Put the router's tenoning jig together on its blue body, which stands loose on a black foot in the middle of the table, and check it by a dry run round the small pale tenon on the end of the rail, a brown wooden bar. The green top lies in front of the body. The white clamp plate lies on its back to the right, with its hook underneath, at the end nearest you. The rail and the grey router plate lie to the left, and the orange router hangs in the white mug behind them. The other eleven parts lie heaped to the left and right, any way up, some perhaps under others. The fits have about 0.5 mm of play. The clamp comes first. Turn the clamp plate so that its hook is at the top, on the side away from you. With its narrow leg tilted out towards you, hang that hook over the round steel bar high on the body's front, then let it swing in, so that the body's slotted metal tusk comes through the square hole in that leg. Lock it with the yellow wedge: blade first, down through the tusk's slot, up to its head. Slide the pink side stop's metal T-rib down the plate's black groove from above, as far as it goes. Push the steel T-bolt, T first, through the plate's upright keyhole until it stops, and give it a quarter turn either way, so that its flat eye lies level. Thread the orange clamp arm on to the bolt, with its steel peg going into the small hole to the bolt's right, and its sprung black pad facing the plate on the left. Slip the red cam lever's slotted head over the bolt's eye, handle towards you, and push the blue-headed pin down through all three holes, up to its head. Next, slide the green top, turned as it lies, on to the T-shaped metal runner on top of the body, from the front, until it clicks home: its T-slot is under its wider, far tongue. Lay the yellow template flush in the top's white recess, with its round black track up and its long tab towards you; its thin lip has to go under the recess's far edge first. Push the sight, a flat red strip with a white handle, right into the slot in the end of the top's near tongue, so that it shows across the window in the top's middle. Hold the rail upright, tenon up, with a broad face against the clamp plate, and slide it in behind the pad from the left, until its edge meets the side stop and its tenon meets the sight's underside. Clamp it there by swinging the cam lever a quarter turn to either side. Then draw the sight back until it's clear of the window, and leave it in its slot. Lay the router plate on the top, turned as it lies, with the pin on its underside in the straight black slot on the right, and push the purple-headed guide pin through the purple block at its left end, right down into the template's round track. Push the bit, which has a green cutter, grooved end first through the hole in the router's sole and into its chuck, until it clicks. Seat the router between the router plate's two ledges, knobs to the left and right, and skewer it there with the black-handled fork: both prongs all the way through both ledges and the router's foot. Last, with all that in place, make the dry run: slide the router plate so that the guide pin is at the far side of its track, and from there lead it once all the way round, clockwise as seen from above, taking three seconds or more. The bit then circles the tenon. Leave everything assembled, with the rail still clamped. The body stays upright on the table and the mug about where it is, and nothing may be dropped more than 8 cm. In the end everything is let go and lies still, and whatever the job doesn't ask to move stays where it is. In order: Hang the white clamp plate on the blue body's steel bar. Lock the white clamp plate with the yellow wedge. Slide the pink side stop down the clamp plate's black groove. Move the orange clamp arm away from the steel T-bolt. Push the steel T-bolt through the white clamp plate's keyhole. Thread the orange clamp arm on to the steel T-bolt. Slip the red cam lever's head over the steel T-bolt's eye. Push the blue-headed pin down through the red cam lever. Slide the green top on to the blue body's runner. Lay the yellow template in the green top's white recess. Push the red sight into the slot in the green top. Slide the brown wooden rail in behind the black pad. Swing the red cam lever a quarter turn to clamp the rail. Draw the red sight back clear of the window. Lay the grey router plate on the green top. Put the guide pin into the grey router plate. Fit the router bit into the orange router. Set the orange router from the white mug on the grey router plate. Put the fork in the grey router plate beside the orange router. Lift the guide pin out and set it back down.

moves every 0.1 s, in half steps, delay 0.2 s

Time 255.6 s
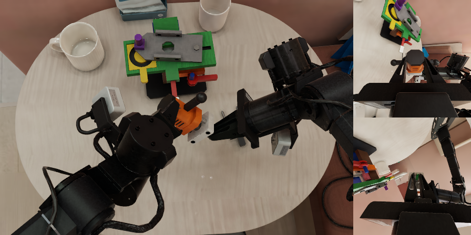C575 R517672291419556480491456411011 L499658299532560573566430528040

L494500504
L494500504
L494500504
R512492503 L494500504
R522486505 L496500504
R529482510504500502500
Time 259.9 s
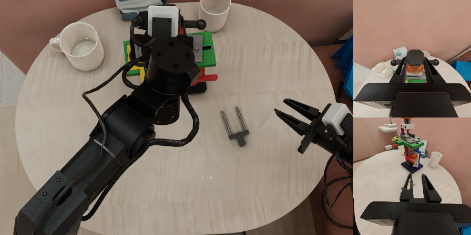C575 R555684308423520561562500579020 L498649337505532595600499495040

R502502500
hold
hold
hold
hold
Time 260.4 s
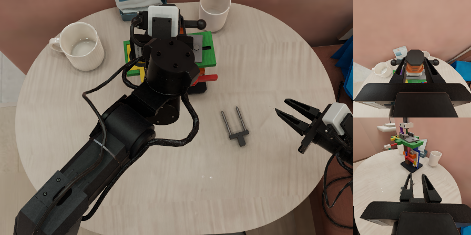C575 R555684308423520561562500578020 L498649337505532595600499495040

L498506500
L498512500498500502490
L498510498
L498508498
L498512500
L498506500
L496506498
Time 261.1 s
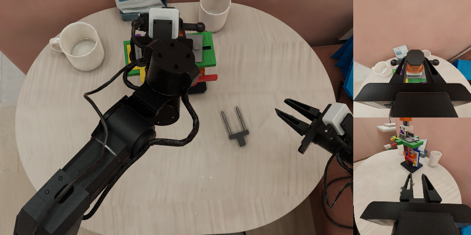C575 R555684308423520561562500578020 L498652338504533594600500496040

L496506498
L498504498
L500502498
L500500498
L500502498
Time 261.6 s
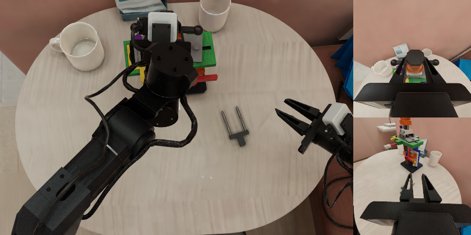C575 R555684308423520561562500578020 L497655338504533594600501496040

L500502498
L500504498
L500504498
L502504498
L502504498
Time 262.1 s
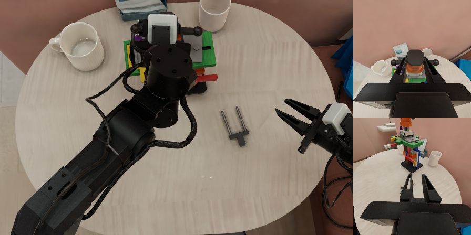C575 R555684308423520561562500578020 L497656338504533594600500496040

L502504498
L502504498
L502504498
L502508498
L502510498
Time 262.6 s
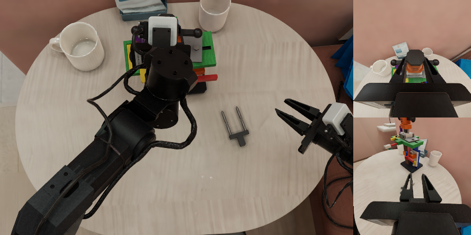C575 R555684308423520561562500578020 L497658338504533594600500496040

L500512498
L500510498
L502508498
L502508500
L502508500
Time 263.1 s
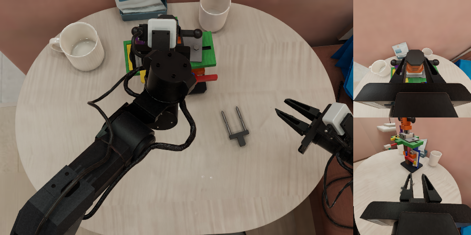C575 R555684308423520561562500578020 L497658338504532595600500496040

L502510498
L500510498
L502508500
L502508500
L500506500
hold
L500504498
hold
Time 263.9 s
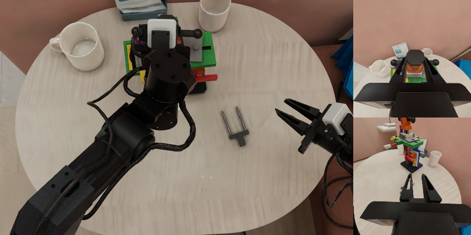C575 R555684308423520561562500578020 L497658338504532595600499496040

hold
R494508494494504500514
R491516487488508499514
R483530477482512499507 L500502500500500502515
R482538473478516497500 L500500500500500502515
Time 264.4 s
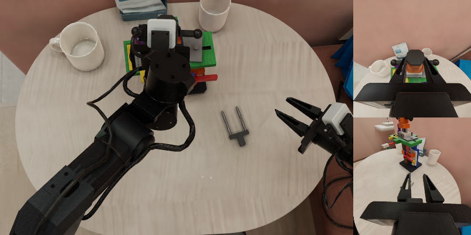C575 R555686308426523563566503575033 L497658338504532595600499496040

R474554462474520494500 L501498486498500502512
R473564456473526490500 L500494472
R469572448473526486500 L497492460
R467572448475526484500 L493484453502504498500
R469570452481524485500 L473500452500512496500
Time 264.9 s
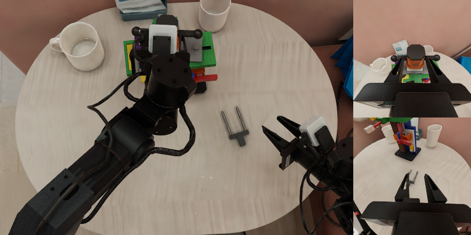C575 R552701300446543572583512555034 L497660333504534594600502495053

R469568454487522483500 L453518453498520496500
R473562458491518483500 L433536450498524498500
R475556460495512484500 L421544445500524496500
R482542473499510488500 L416550436502528496500
R485536481499506492500 L412554434502530496500
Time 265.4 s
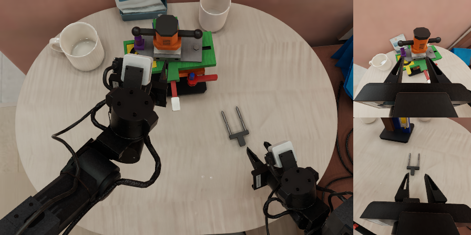C575 R547715291470555578594503533034 L487666321523535591597498476053

R488524495 L408556432506530496500
R492520503 L408556432510532497500
R493512508 L414554436510528497500
R493510508 L422548443510522497500
R494504506 L441534458508516499500
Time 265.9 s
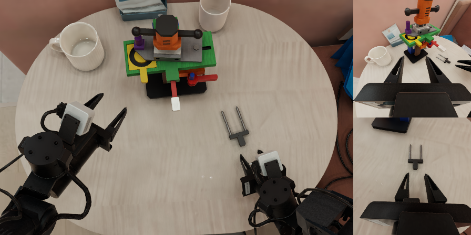C575 R545721289475557578595500531034 L468680304553528580584497446053

R496500502 L454526471506510498500
L471516482506506498500
R496498500 L477512488504504500500
R496498500 L488506495
R496498502 L494500502
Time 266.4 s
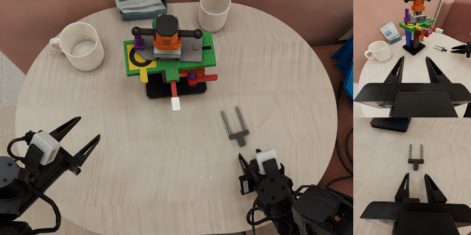C575 R545722290475557578595500530034 L458685296562523575577498436053

L500498502
L500496504
L500496504
L500496504
hold
R493512518
R488524535
R492530534
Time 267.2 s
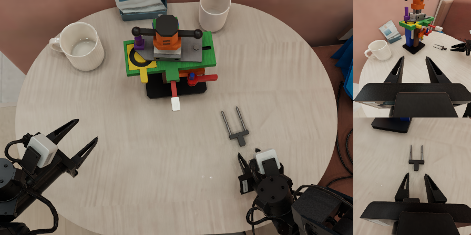C575 R543722291474556578595501531034 L457686295562523575577499436053

R494524526
R497518518
R497512514
R499510508
R500508506
